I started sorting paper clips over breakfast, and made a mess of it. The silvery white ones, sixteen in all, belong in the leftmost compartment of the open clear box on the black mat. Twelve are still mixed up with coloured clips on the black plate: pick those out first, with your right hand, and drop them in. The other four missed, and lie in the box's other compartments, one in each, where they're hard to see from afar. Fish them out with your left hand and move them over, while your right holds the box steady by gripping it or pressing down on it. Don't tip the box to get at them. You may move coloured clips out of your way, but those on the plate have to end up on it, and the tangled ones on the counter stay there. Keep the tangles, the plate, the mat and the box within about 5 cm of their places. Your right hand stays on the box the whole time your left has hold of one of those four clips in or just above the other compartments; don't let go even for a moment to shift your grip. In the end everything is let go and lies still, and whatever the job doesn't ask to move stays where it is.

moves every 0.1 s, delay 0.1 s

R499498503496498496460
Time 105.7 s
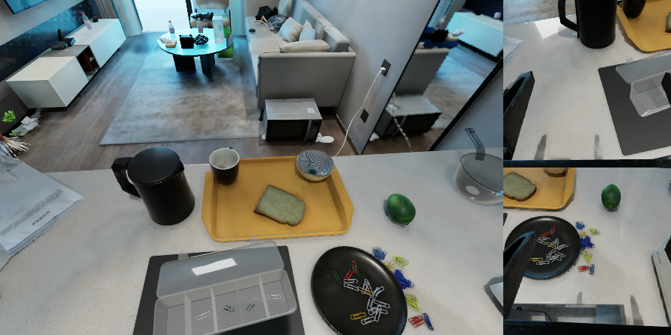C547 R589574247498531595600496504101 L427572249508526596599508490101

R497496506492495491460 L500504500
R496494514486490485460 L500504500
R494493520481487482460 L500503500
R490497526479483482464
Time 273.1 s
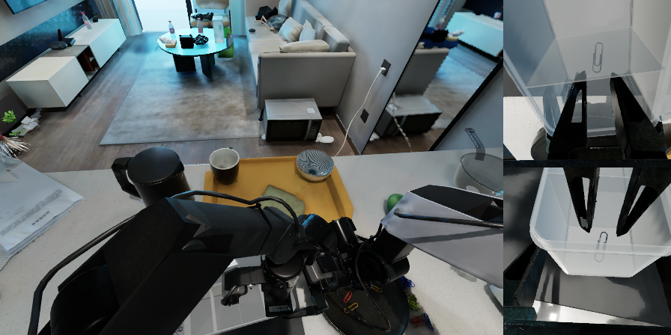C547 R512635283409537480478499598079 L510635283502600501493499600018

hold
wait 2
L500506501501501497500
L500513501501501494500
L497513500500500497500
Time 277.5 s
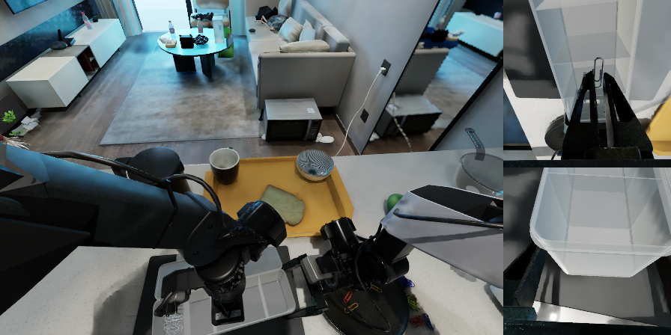C547 R512635283409537480478499598079 L482619276503600501485499599007

L432500480499492502495
L447514483499494501495
L461528488499496501495
L480534491
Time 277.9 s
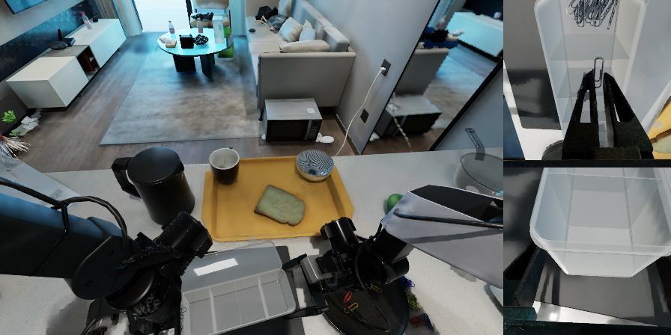C547 R512635283409537480478499598079 L462622272502600504478497597007

L490533493498499501495
L498524496
L498517496
L499509497498500500514
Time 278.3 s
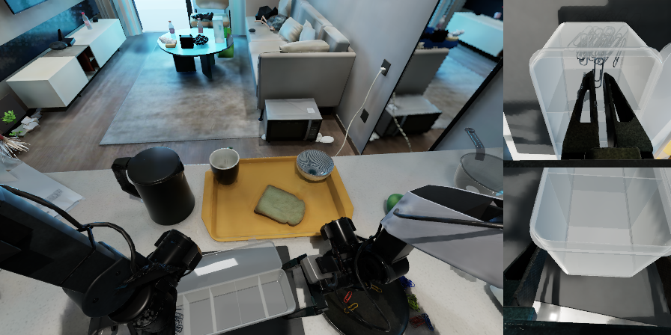C547 R512635283409537480478499598079 L460632271501600503477497597007

L499505498498500500514
L499503498499500500509
L499502497
L499502498
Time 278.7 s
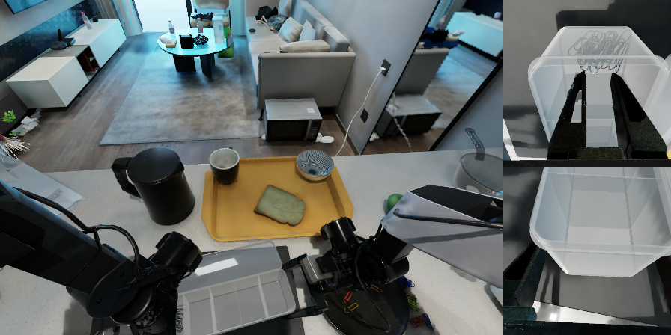C547 R512635283409537480478499598079 L459632271501600502477498597019

L500502499
L500502499
hold
hold
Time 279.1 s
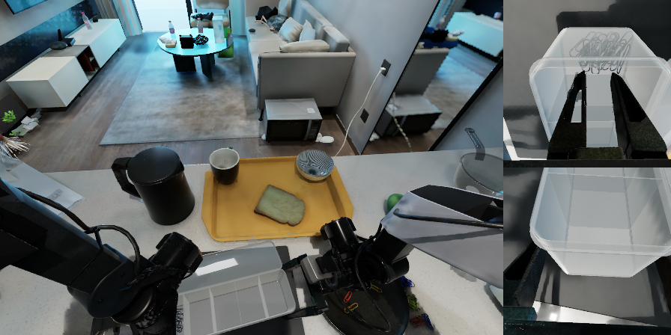C547 R512635283409537480478499598079 L459633271501600501477499597019

hold
R500500500500500500514 L500492500
R500500500500500500514 L500484500
R500499500500500500510 L500471499
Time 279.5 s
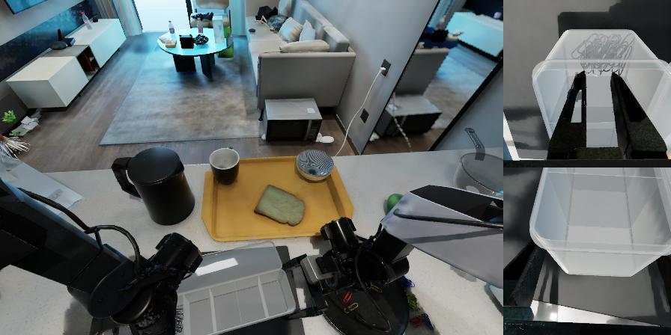C547 R513636283410538480478499598090 L458632269499600499477501597019

R499498501 L501461502
R505496502 L496459501502500499540
R511493504 L489460498502500499540
R522489507 L477468492501500500527
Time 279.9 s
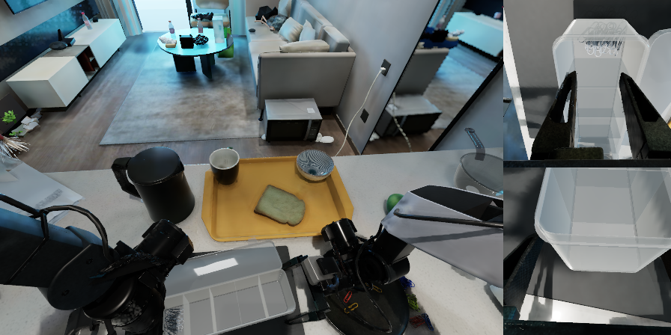C547 R515636282410538479478501597091 L456617268500600499478501598052

R528485510 L468474490501499500508
R526476511 L467482488
R521468510 L471486488
R512464508 L480491491
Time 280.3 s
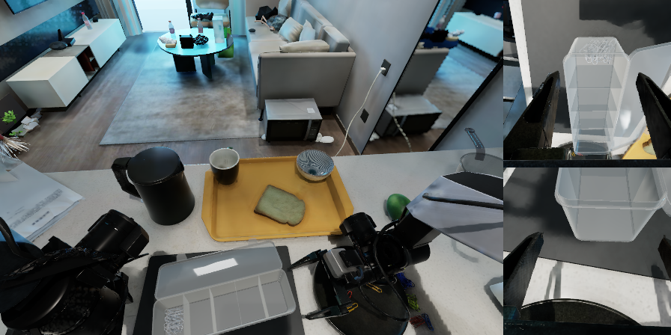C547 R525629284410538479478502597091 L445609265500600501478499597060

R505465506 L486494494
R502474503 L492497496
R501481502 L496498497
R500490502 L499499498
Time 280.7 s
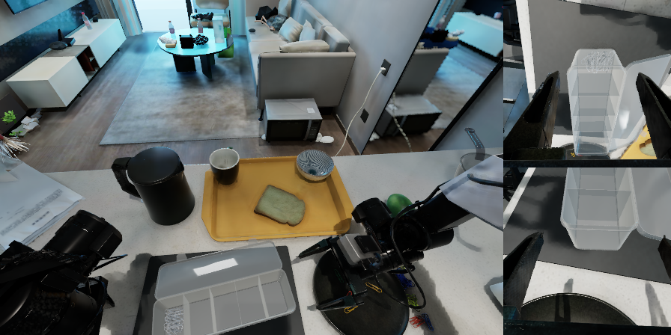C547 R527618285410538480478501598091 L442608264500600501477499597060

R500495501 L500499498
R499497501 L500499498
R499497501 L500499498
R499498501
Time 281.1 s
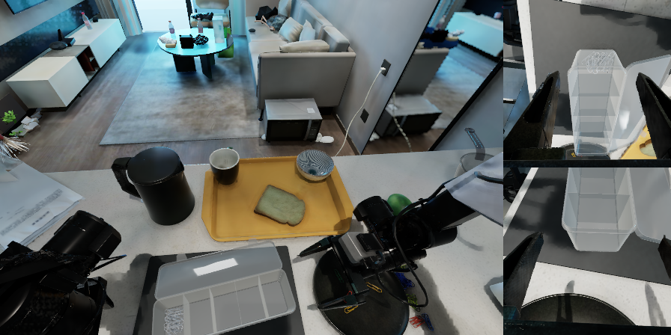C547 R527618285410538479478501598091 L441608264500600501477499597060

R499498501
R500498501
hold
hold
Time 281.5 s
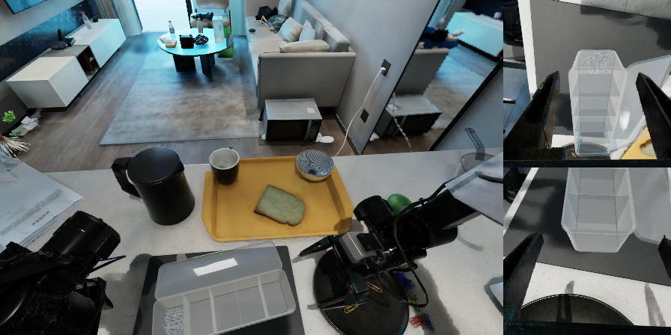C547 R527618286410538480478500598091 L441608264500600501477499597060

hold
hold
hold
hold
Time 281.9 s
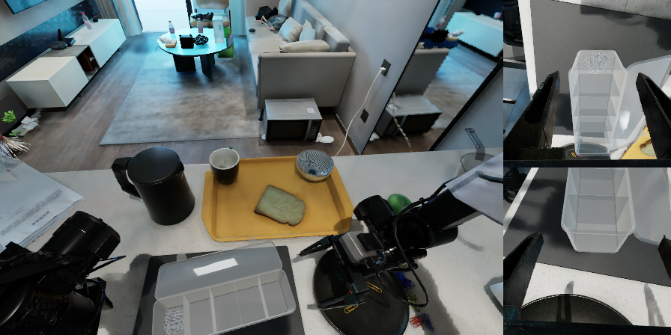C547 R526618286410538480478500598091 L441608264500600501477499597060

hold
hold
hold
hold
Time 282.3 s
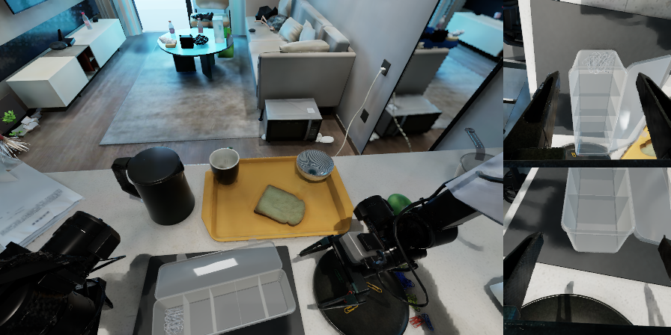C547 R527618285410538480478500598091 L441608264500600501477499597060

hold
hold
hold
hold
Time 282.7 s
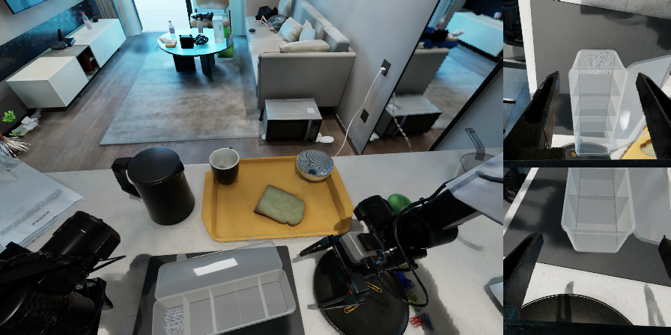C547 R527618285410538480478500598091 L441608264500600501477499597060

done
